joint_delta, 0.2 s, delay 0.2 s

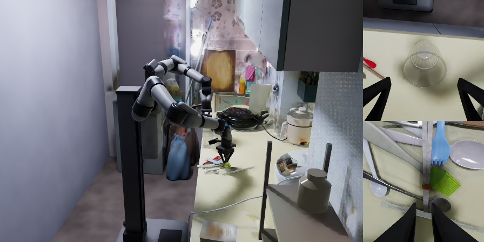R joints -62 48 -75 -103 -24 -4 -69, 460 -123 52, 1 0 -100, 62 79 0, 20. L joints -78 76 -78 -123 -27 -45 -64, 341 182 166, 0 -1 -100, -7 100 -1, 89. Torso joints 609. Base. Camera 377 -1773 882, -9 93 -34, 100 10 0

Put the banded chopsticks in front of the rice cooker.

R510490500512493506505499 B500500500
